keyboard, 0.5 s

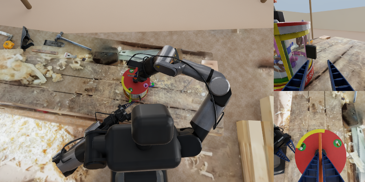R 1 986 410, -49 87 6, 13 0 99, 6. L -1 1155 266, 80 1 60, 60 0 -80, 41. Camera 1271, 1 95 30, 100 -1 0

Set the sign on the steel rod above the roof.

R> d2 f7 x6 L> x1
